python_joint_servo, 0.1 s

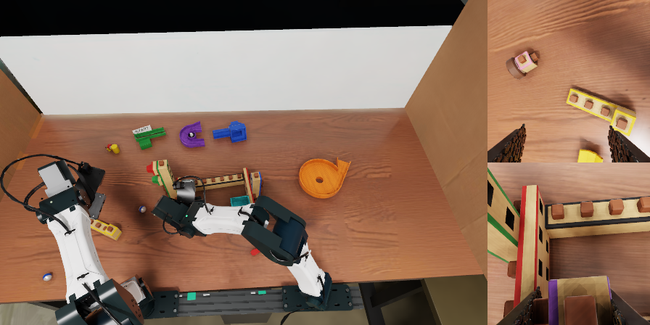R joints 65 115 77 -20 38 49, 298 129 83, 73 9 -68, 13 -99 1, 43. L joints 29 64 60 -51 0 44, 249 399 211, 49 29 -82, -15 -90 -41, 57. Camera -150 -30 964, 56 -2 -83, -4 -100 0
right.servo_j([1.142, 2.012, 1.346, -0.354, 0.658, 0.851])
right.gripper.move(0.043)
left.servo_j([0.513, 1.116, 1.041, -0.890, 0.007, 0.773])
left.gripper.move(0.057)

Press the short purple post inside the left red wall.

right.servo_j([1.149, 2.031, 1.379, -0.371, 0.661, 0.866])
right.gripper.move(0.000)
